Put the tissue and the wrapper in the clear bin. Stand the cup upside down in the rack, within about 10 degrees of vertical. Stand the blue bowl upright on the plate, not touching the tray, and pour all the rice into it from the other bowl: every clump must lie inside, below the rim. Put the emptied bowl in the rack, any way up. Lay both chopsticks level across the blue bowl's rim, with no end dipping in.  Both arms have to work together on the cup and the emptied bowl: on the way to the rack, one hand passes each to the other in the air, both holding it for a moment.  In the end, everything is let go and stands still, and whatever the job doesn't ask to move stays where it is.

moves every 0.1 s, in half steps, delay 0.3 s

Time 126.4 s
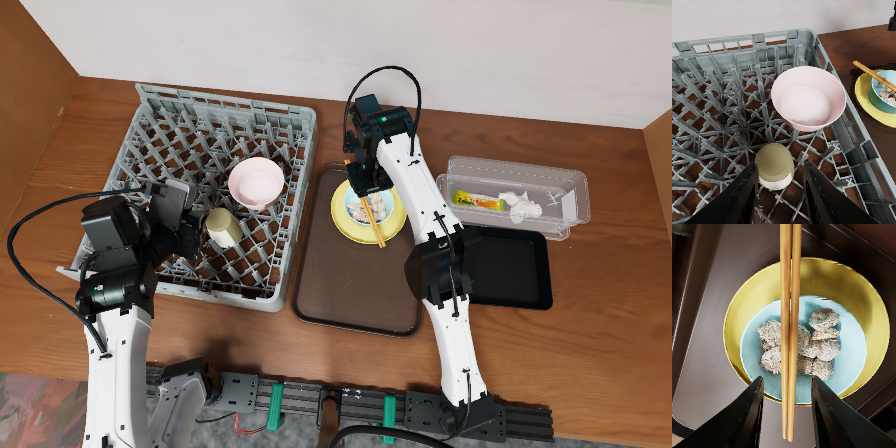C568 R522701348491600501594508533035 L440671325528560575594500466030

R556408470537502502500
R556424472533502501508
R550438478535502501508
R553438473533502501505
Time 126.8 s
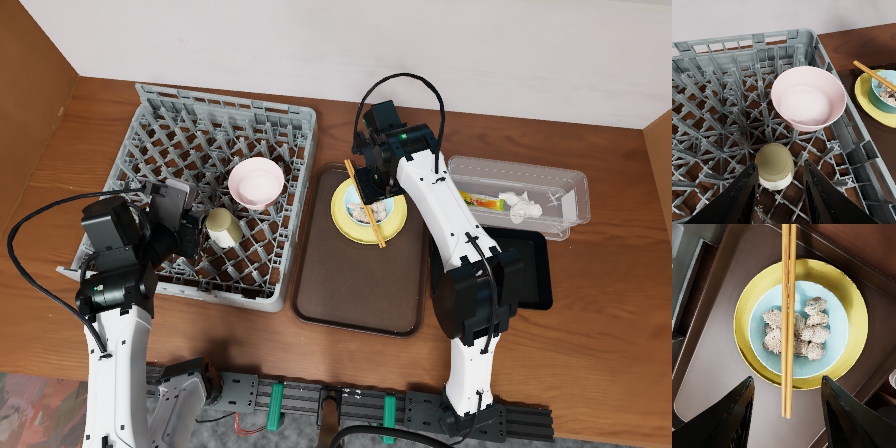C568 R526690341486597519594507533045 L440671325528560575594500466030

R544432485529502500500
R538432490529502500508
R536440491527502499508
R539444488525502499500
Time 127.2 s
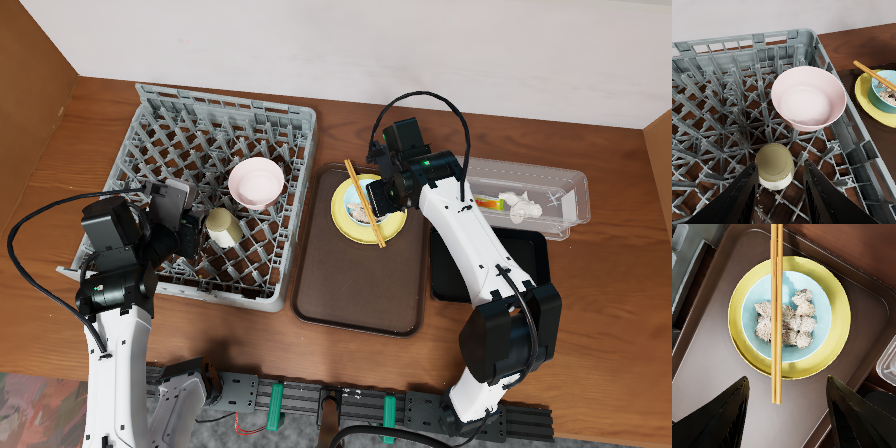C568 R531688337484594530594505534052 L440671325528560575594500466030

R538440492525502499500
R535442495523502498500
R533444495523502498500
R531446494523502498500
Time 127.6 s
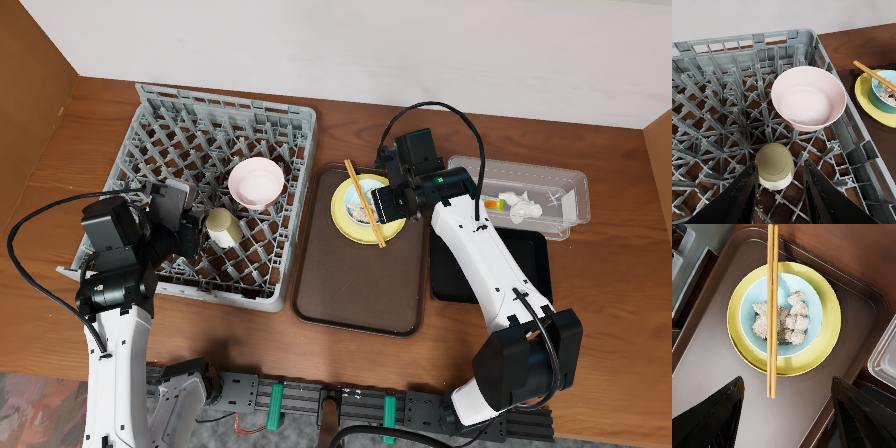C568 R533686335483591537594504534059 L440671325528560575594500466030

R531446494521502500500
R527446499519502499500
R524450503517504498500
R520454503515502498500
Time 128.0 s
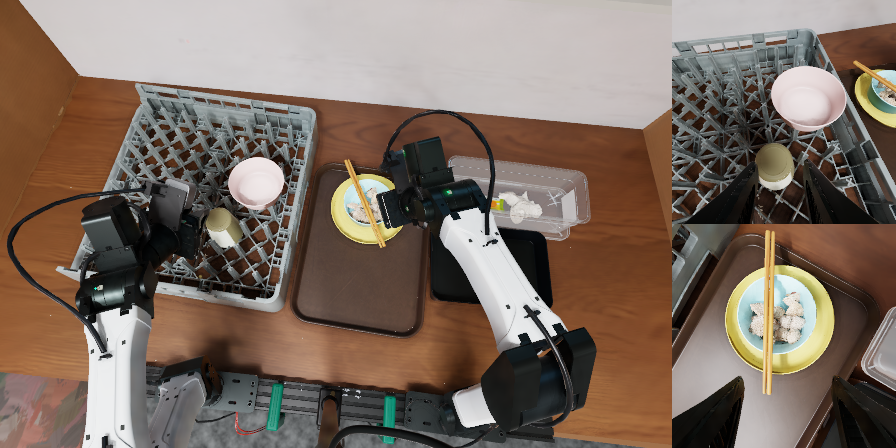C568 R535684333482589541594503534059 L440671325528560575594500466030

R518454503515502498500
R518454503515502498500
R518454503515502498500
R518452503515502498500
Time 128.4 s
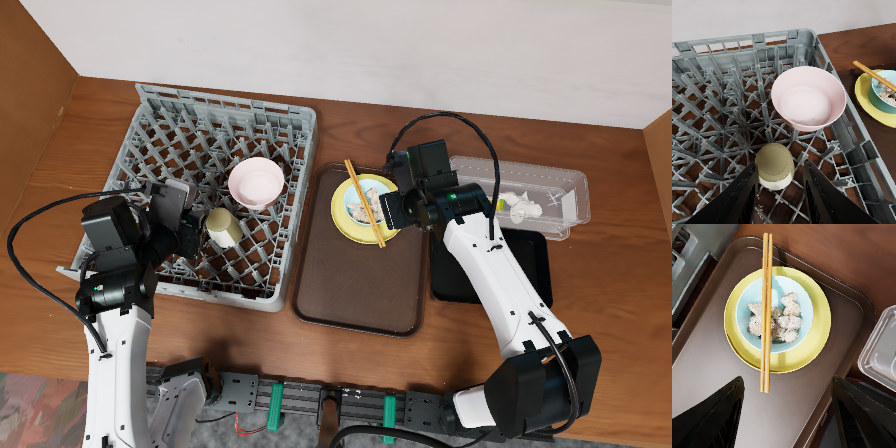C568 R535684333482589542594503534059 L440671325528560575594500466030

R517452505515502498500
R517452505515502498500
R517452505515504498500
R517452505515504500500
R517452505515502500500
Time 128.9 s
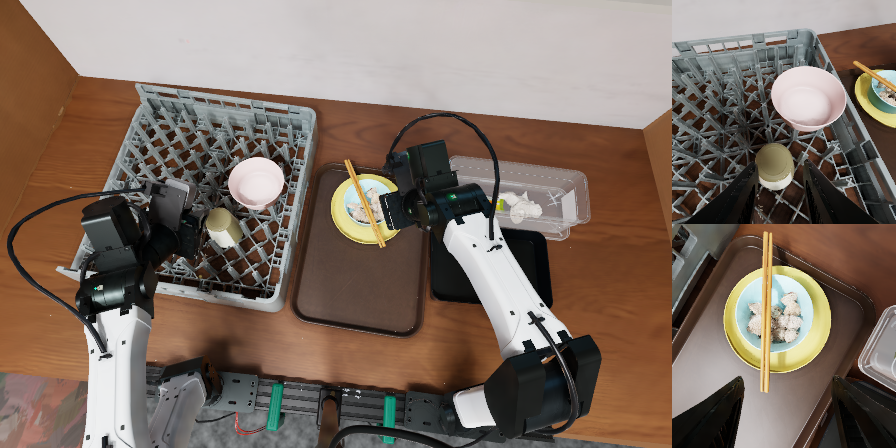C568 R535684333482589542594503534059 L440671325528560575594500466030

R517452505515502498500
R517452505515504498500
R517452505515504498500
R517452505515502498500
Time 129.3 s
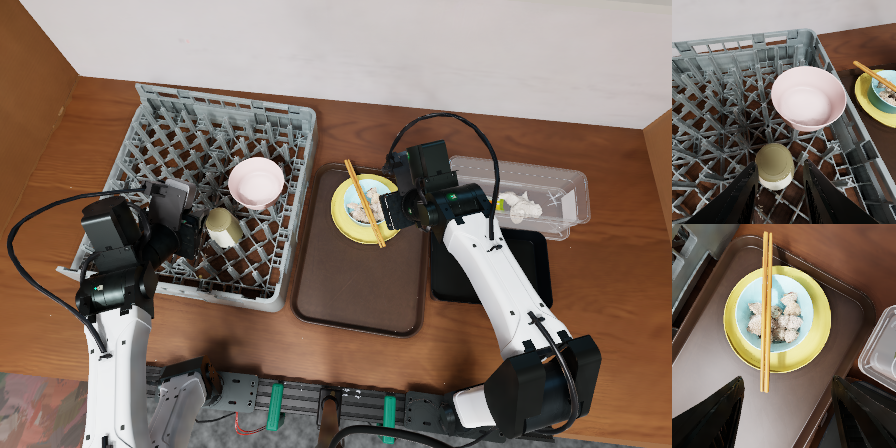C568 R535684333482589542594503534059 L440671325528560575594500466030

R517452505515504500500
R517452505515504500500
R517452505515504498500
R517452505515502498500
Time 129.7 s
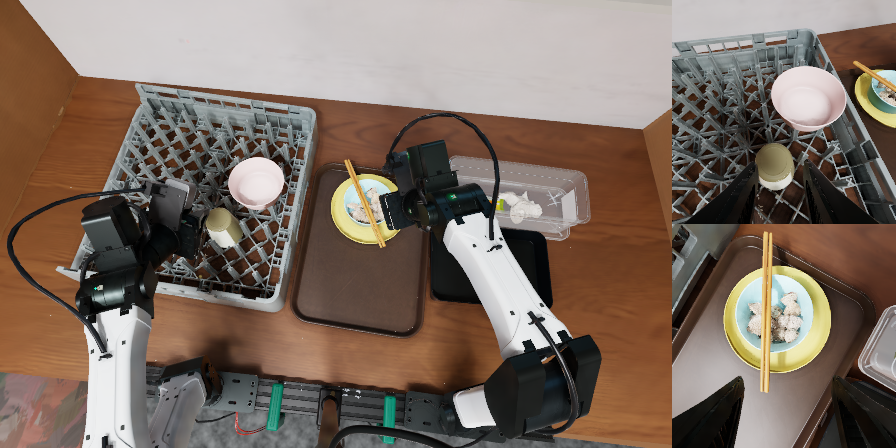C568 R535684333482589542594503534059 L440671325528560575594500466030

R517452505515502498500
R519452505515504498500
R518452503515504500500
R517452505515504500500
R517452505515502498500
R517452505515502498500
R519452505515504498500
R519452505515504498500
R517452505515504500500
R517452505515504500500
R517452505515502498500
R517452505515502498500
R517452505515504498500
R517452505515504500500
R517452505515504500500
done
